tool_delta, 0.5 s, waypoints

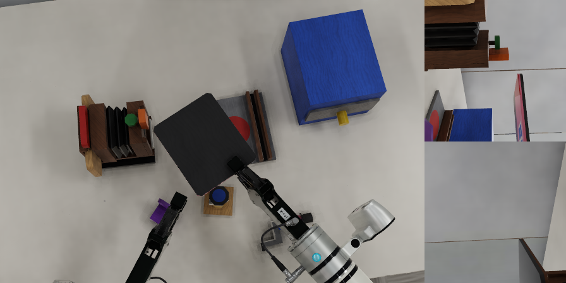R 35 756 164, -67 0 74, 0 100 0, 7. L -50 750 106, 45 0 89, 5 -100 -3, 29. Camera 921, 0 97 26, 100 0 0

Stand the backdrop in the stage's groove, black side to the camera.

R499500500500500500493 L502494505501503493499
